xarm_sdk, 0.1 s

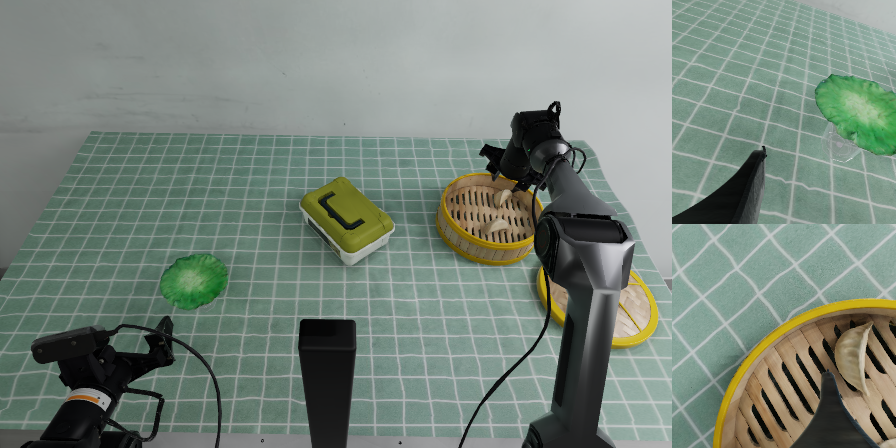R 555 -367 97, 37 -15 -92, -61 -78 -12, 41. L 171 307 130, 92 3 -39, 12 -97 22, 100. Camera -128 -4 739, 65 1 -76, 1 -100 1
right.set_servo_cartesian([554.6, -366.9, 96.5, -172.7, -22.2, -40.7])
right.set_gripper_position(347)
left.set_servo_cartesian([171.4, 306.6, 130.3, 150.6, -63.4, 34.1])
left.set_gripper_position(850)

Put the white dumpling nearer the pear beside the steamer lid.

right.set_servo_cartesian([562.8, -372.1, 62.0, -172.5, -22.3, -41.0])
right.set_gripper_position(349)
